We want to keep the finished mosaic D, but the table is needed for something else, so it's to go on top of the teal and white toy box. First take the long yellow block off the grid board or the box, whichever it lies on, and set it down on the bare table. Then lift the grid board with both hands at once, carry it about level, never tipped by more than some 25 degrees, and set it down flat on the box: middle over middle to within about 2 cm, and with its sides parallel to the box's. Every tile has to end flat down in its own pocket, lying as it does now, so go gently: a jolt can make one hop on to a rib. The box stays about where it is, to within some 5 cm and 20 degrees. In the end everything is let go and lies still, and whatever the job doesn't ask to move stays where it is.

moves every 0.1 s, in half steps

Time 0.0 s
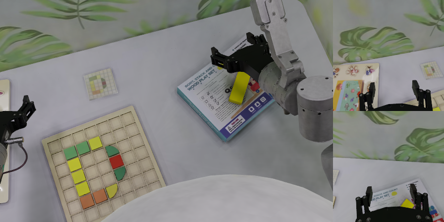C569 R530680354464557574590501543071e591671242 L423680321486557581599502516071e437672196

R503506497495500497500 L504508493495500497460
R505512495487500495500 L508516485491498494460
R508516494479502491500 L513524478486496489463
R510518494474506488500 L519534470483496486482
R515520495475508484500 L520534468481494485493e467488492
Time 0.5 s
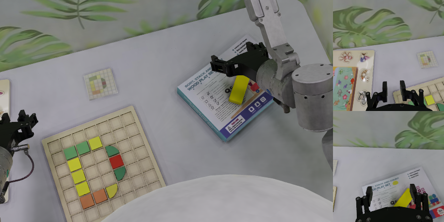C569 R530684351469570564591504541071e594669250 L426686316490568573598494519024e439672196

R520524494474510482500e546462587 L518536465479494485500e445480491
R522526495473516483500e507482565 L516540465476496486500
R521524497477524484500e489490555 L514542466478496487500
R512520494483526492500 L516540467478496487500e474488498
R508520492487526495500 L516540465478496487500e476488498
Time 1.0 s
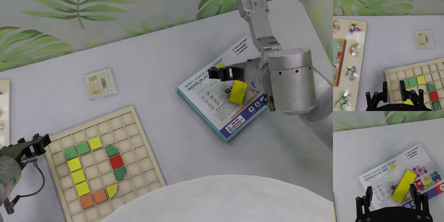C569 R531692346484585550597505523071e601660268 L432696307498581558596485525023e430669195

R536520502493530488500e596346617 L514538466478496487500
R539512511498532489500 L518540467478496487500
R527510508499532494500 L517538469481496485500e477490501
R519510505499530496500e499410567 L517538469481496485500e458478496
R514498511503518497500 L503526478487498495500
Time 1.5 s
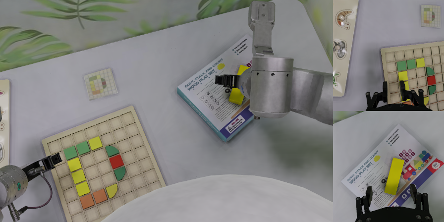C569 R537698344501589546600500496071e612632289 L436706299507590543592478531023e426667195

R507496514504514499500 L506520483489498495500
R508508502502518500500 L511522480488498491500e459476501
R507510497500518498500e484460533 L508522481488498491500e449468500
R504504501500512498500e485466527 L499516485490498498500
R501498506502510499500 L505514489493498496500
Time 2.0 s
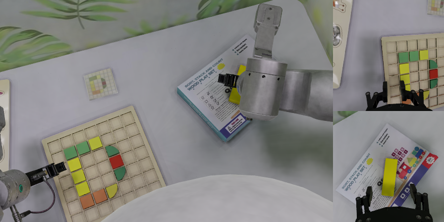C569 R539701344509589546598500482071e610625295 L438710294512593535590475535023e419663196

R499500504502508500500 L507512489493500496500e465474502
R500502502502508500500 L504512491495498497500e454466504
R502506499500508500500 L498510491494500499500
R502506499500508500500 L502512490495500497500
R502504500500508500500 L502510490495500497500
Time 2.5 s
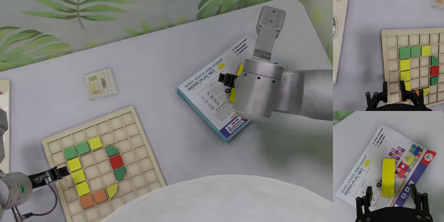C569 R540702343512588545597500475071e608623297 L440713292515594531589474537023e413658196

L504508493e463468508
L500504498e463468508
Re497490505 L492500498
Re497492505
hold
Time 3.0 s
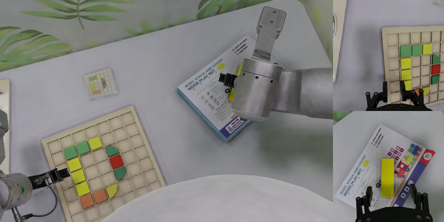C569 R540702343513588545596500474071e607621298 L440713292515594529589474537023e409655197

hold
hold
hold
R500506510500502500481
R501510521500504500481
R500520525500504500486
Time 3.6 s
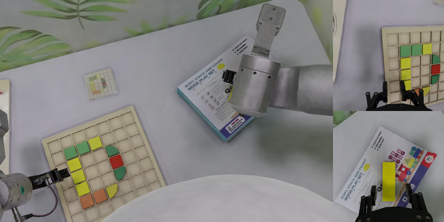C569 R540703345513588545596500472055e606621299 L440713292515594529589474537023e409654197

R501528523500504500500
R502522511
R501522502498502500500e488496509
R500524500500504500500e488496509
R501522504
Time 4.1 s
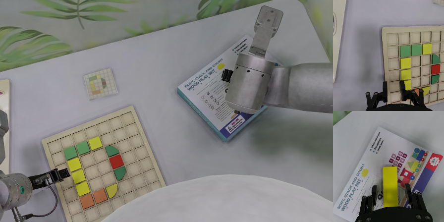C569 R540709348514588544595500469052e603622301 L440713292515594529589474537023e409654197

R500514502
R500514498
R500516498500502500500
R500518498
R500514498
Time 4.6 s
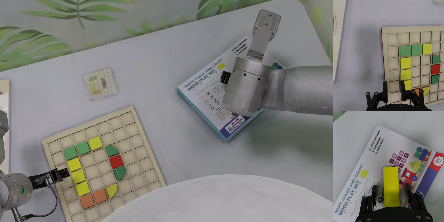C569 R540712349515588545595500468052e602624301 L440713291515594529589474537023e409654197

R500512498500502500500
R500512498
R500510498498502500464e492496506
R502504499499500498464e494492507
R500498502500500498475
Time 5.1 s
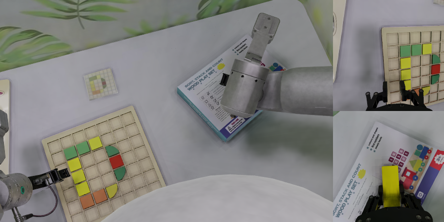C569 R540715348516589544594500467030e601624302 L440713291515594529589474537023e409654197

R500498502502500500488
R502500500500500500488
R502500499500500500488
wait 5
R499488498
R497474497
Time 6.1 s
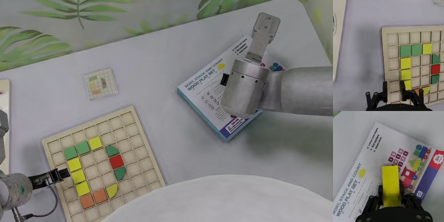C569 R540714348516588544594500467030e601623302 L440713291515594529589474537023e409654197

R484468482500492500490
R471468467500484500490
R460482450500474500490
R458496443500468502490
R469504456500476502490
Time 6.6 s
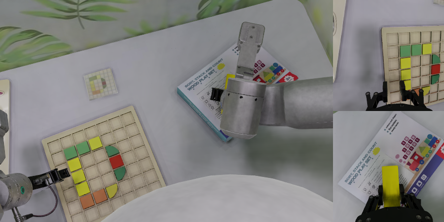C569 R532708338507588547599500485030e602621302 L440713291515594529589474537023e409654197

R469504456500478500490
R461504446498472500490e487490511
R464504451498476500490e485486513
R465500457500476500490
R456500449500470502490
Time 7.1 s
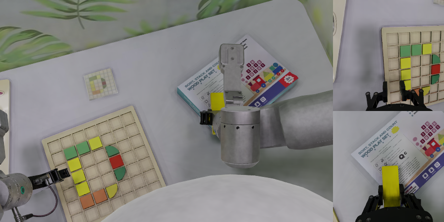C569 R526709329499588547600499503030e600620303 L440713291515594529589474537023e409654197

R463504455500476502490
R463504455500476500490
R458504443498470500490e469490517
R466504451498476500490e471484518
R469516464500476500490
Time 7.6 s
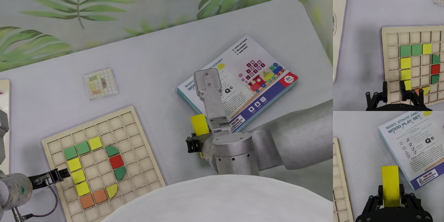C569 R516710316488588545596500527030e595619306 L440713291515594529589474537023e409654197

R469530466500472502490
R476534464498476500490
R489534479500488500490
R492534490
R499532494e478504507
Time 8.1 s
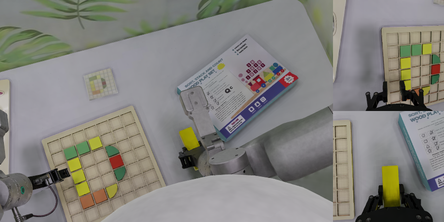C569 R513718311481588544592500539030e591622307 L440713291515594529589474537023e409654197

R497526493e477500509
R496518499
R496512499
R497512497
R497516497
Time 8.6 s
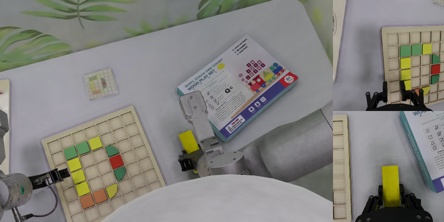C569 R512722311481588544592500539030e588622308 L440713291515594529589474537023e409654197

R499518498
R499516498
R497508497e486498505
R497504497e488494506
R496500499
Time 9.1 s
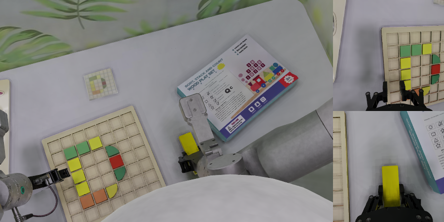C569 R513724311482588543592500539030e587623308 L440713291515594529589474537023e409654197

hold
hold
hold
hold
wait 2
R500500500500500500514
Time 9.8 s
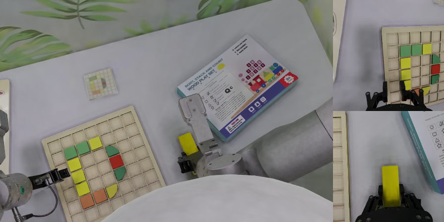C569 R512724311481588543592500539030e587623308 L440713291515594529589474537023e409654197

R500498500500500500506
R500498500500500500513 Le480480506
R500496500500500500508 Le475476509
R500486500500500500506 L496500501
R500476500
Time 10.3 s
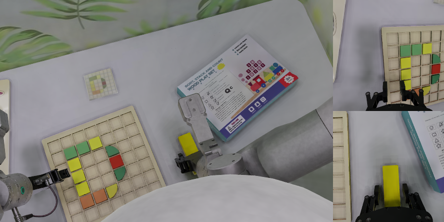C569 R512723310481588543592500540044e587622309 L440714291516594529589474537023e406652197

R491460502496500501500
R483452504489500504500 Le478476507
R456462512488500507479 Le475474509
R435478516486500507479 L496500499
R440488513488498506485
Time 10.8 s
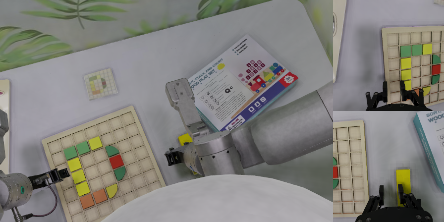C569 R504716311478592533592508539025e586618310 L440714292515594529589474537023e404649198

R442492511490498506500 L500506500
R449500509490500506500 L500512500
R451500507492500506500 L496514499e486486505
R462502504493498504500e491530494 L500514498e486484505
R473500502493498503500e500534492 L494508499
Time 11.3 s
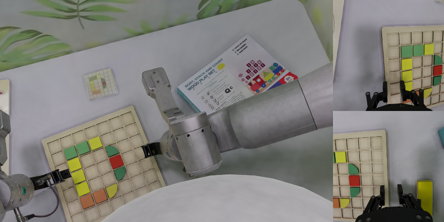C569 R493715313474593526591514540024e581620311 L440716292516594529589473537023e403648199

R486512499 L496510499
R494516501 L496512499
R492514500498500501500 L497514497
R492512500e504526491 L500514498
R492514500496500501500e505530489 L500514498
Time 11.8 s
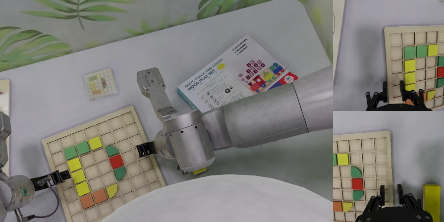C569 R490717313473593524590516540024e581625309 L439718292515594530589474537023e403648199

R495516497 L500512498
R496512501 L499512498
R496506499 L500508498
Re503510495 L500504498
Re505510495
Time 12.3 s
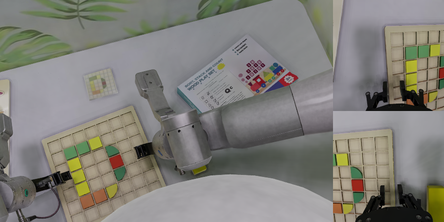C569 R488720313473594522590517539024e581629308 L440720292515594529589474537023e403649198

hold
hold
R501500504
hold
hold
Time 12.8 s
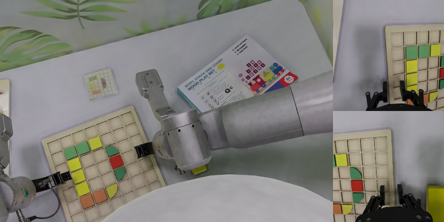C569 R489720313473594522591517539024e581629308 L440720291515594529589474537023e403649199

hold
hold
R498510501 L500506500
R495516503 L500512500
R494518501 L500512500
R497516497 L502512499
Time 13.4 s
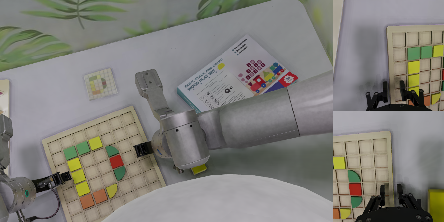C569 R488722314473594523591517539024e580631308 L439722292515594530589474537023e403649199

R499516496e505522489 L502514499
R499516496e505524489 L504514499
R501516496 L504514499
R500514498 L502514500
R499508498 L502510499
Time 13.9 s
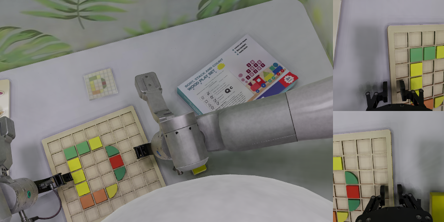C569 R488725314473594523591517539023e580634306 L439724292515594530589474537023e404650199

R501508496 L502508499
R500500500 L500500500
R500500500
hold
hold
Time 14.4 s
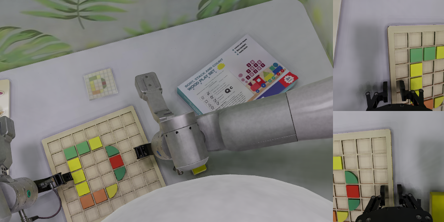C569 R488725314473594522590517539023e580634306 L439724292515594530589474537022e404650199

hold
R500502500500500500491 L500502500502500500491
R500502500500500500491 L500504500502500500491
R500502500500500500486 L502504499500500500487
R500504500500500500491 L500504500500500500492
R500502500500500500488 L500504500500500500489
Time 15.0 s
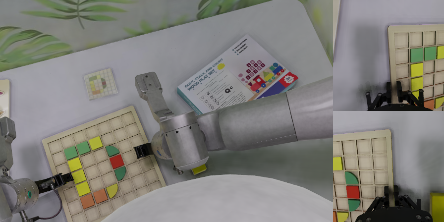C569 R488725314473594522590517539009e580634306 L439725292515594530589474537011e404650199

R500502498500500500491 L498504500500500500490
R500502498500500500491 L498504500500500500490
R500502498500500500492
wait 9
R500502498500500500514 L498504500500500500514
L498504500
L498504500
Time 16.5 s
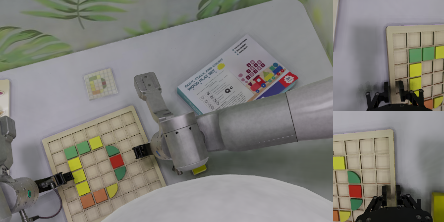C569 R487725314472593522590518539018e580634306 L440724292516594530589473536019e404650199

R506506501500500498493 L497506497500500502494
R504504501500500498487 L495508497500498502486
R504504501500500498489 L497508495498498501488
R500500500500500500489 L500504498500500500489
R500500500500500500490 L499504498500500500489
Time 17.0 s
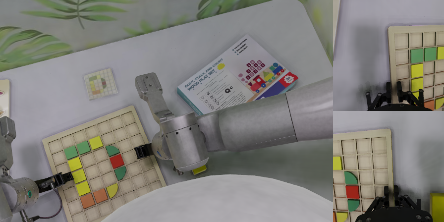C569 R488725314473594523590517539009e580634306 L439725292516594530589473537011e404650199

R500500500500500500491 L499504498500500500490
R500500500500500500491 L499504498
L499502498
L499502498
L499504498
L499504498
L499502498
L499502498
L499502498
L499502498
L499502498
R500496500 L500498498
R500494500 L500494500
R500484502 L500484500
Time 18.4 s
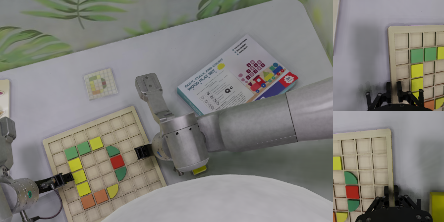C569 R488725313473594522591517539009e581633306 L440725292516594530589473537011e404650199

R499472504 L498472501
R500454508 L499454506
R504442511 L504442509
R528438531502498500491e546478494 L529438525501496502490
R551440547502494500491e569472487 L553442537501494502490
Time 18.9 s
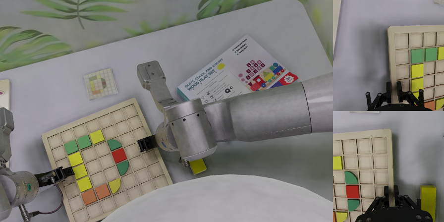C569 R490715315473594521590517541009e584630307 L442715292515595529588474539011e403649201

R565466554501496502491 L568464543504494501490
R564486552501496502491 L567484540504494499490e515520557
R555496546502496500491 L560492534502494499490e506508555
R553496545502496500491 L556492534502496500490
R559498547500496500491e546490478 L561494537502496500490
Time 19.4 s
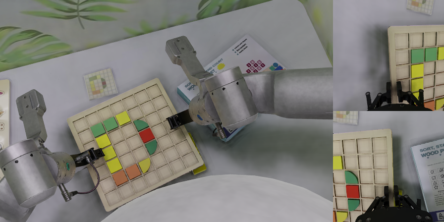C569 R506711327471593520587517547009e600623302 L459711302513594530586474544011e409656215

R556498544500496498491e540492477 L560496533502496499490
R556498544500496500491 L560496533502494500490e512498562
R559498547502496500491 L564496535502494500490e500480578
R553496545502498500491 L555492537502496500490
R554496543500496500491 L555492535502496500490
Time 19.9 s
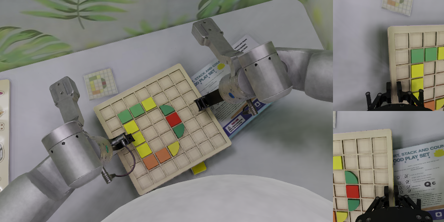C569 R518711336470594519585517550009e608621298 L472711308511594531584474548011e413657229

R559496547500494500491 L564494535502494500490
R554496543 L558494534502494500490
R554498543502498500491 L558494534502496500490
R557498546502494500491 L562494535502494500490
R554496541 L560494533
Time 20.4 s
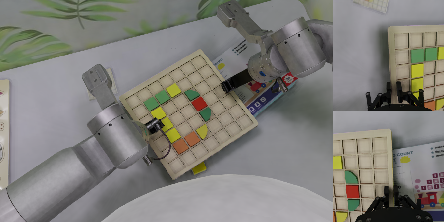C569 R532711347469594517581517556009e613617294 L489711316509594531580474553011e421653247

R554496543500496500491e513500487 L558494534502496500490
R557496546500494500491e511502488 L564494535502494499490e546482558
R554498541 L558494532502494500490
R554498541500498500491 L558494534502494500490
R557496546502496500491 L564496535502494500490
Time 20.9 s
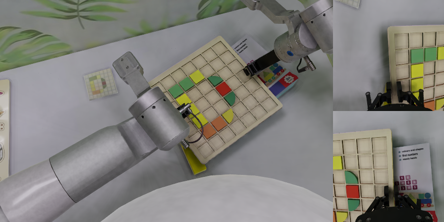C569 R544711356468594515579517559009e615617292 L502711323508594532578474557011e432651258

R552496541502496500491 L558496532e551474547
R545498535500496500491 L551496528502496500490e541470543
R535498533 L541496528502496500490
R531500528502498500491 L534498520
R524500522 L527498517502496499490
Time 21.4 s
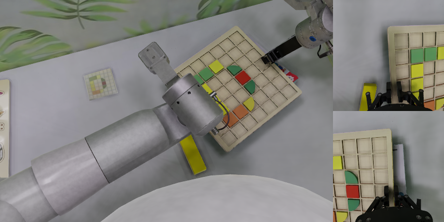C569 R555712363468594514576517562009e615615293 L514711329507594532576474560011e443647266

R516498518 L520498513
R513502515500498500491 L516502510e513482515
R509506512 L512506509e511482515
R507506512 L508504510
R508506510 L511506507500498502490
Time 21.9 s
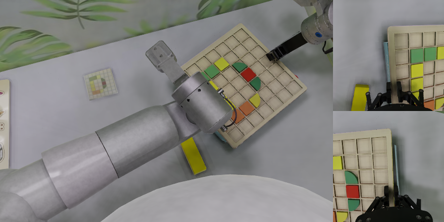C569 R558713366467593514576517563009e614616294 L518713331506594533575473561011e447645268

R508508510 L511506507
R508508510 L511506507
R504504507 L507504504
R503500505 L504502501
hold
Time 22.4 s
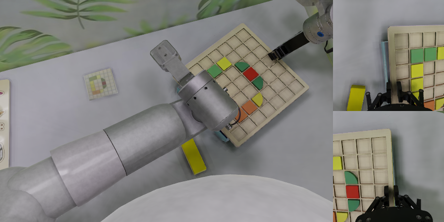C569 R560714367467593514576517563009e613616294 L519714332506594533574474562011e449645269

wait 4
R500502502 L502502500
R500504502 L502504500
R500506500 L500506498
R500506500 L500506498
R500506500 L500506500
R500506502 L500504500
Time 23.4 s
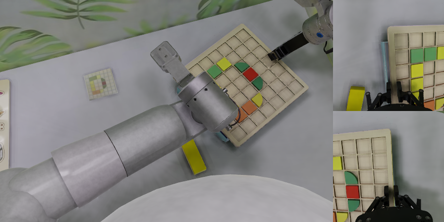C569 R560715367467593514576517563009e613616295 L519715332506594533574474561011e450645268

R500506500 L500504500
R500506500 L500504500
R500506500 L502506499
R500506498 L500506498
R500500500 L500500500
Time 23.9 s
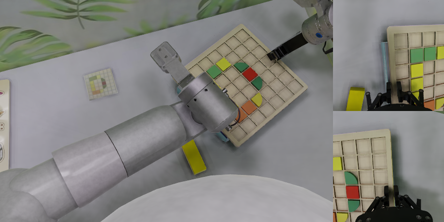C569 R560716368467593514576517563009e612617295 L519716333506594533574474561010e450646268

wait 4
R500502498500500500514 L500500498500500500514
L500498498
R500500498500500500506 L500498498
R499498498 L498496500500500500495
R499496498500500500504 L498492501
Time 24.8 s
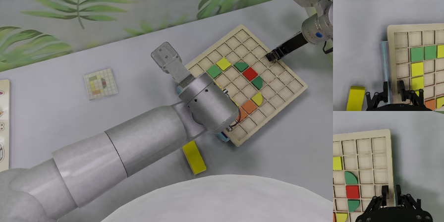C569 R560716368467593514576517563018e613616295 L519715332506594533575474561019e450645268

R500492500500500500505 L498488501
R500480500 L500480502500500500506
R498470501 L500474502500500500507
R499454504 L492458498500500498505
R501444506 L484446490
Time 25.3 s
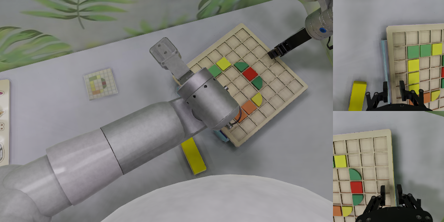C569 R560710367468594513576517563022e614614294 L518709331506594532575474561022e447643269

R502434509 L476438488
R502430511 L476434486
R500454508 L483458494
R499480506 L491482504
R498496500
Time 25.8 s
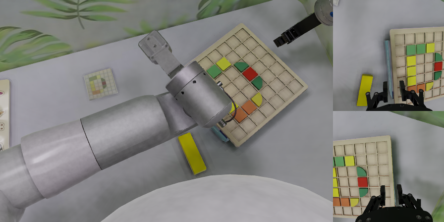C569 R561700369468594514576517563022e616611293 L515699329506594533574474561022e441637271

R498496500
R498496500
hold
hold
hold
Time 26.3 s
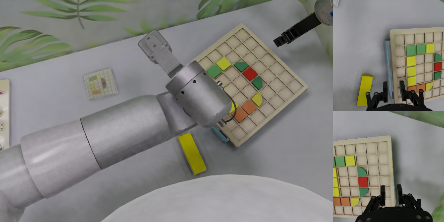C569 R561700369467593514576517563022e616611292 L515699329506594533575474561022e441637272

hold
hold
hold
hold
hold
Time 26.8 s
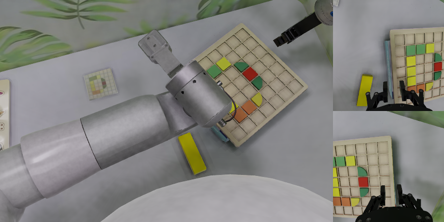C569 R561700369467593514576517563022e616611292 L515699329506594533575474561022e441637272

done
